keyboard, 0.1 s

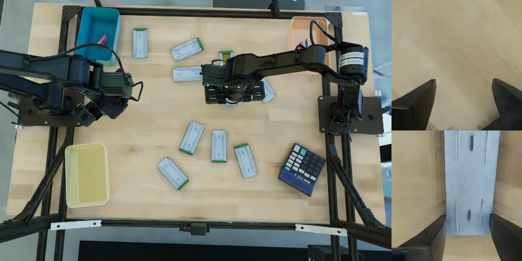R 129 978 281, 0 100 -6, 100 1 7, 38. L -252 890 239, 7 100 -7, -71 0 -71, 52. Camera 1004, 1 98 18, 100 -1 0

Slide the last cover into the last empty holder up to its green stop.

R> a1 f1 w6 x3 L> x1
